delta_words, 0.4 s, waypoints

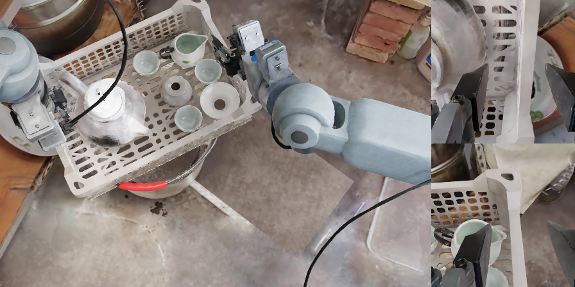R 17 1000 531, -40 52 76, 89 1 46, 45. L -298 1015 353, -3 100 6, -88 0 -47, 45. Camera 1444, 0 95 30, 100 0 0

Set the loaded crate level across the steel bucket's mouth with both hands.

R down 2 near 3 tipright 1 open 1 L right 2 up 5 away 1 tipaway 0 open 1
